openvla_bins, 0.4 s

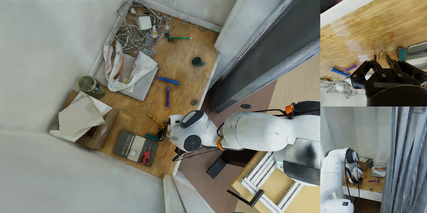R 15 107 1085, -32 -10 94, -66 74 -14, 40. Camera 1102, 0 -20 -98

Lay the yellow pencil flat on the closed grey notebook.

128 128 127 128 128 128 0
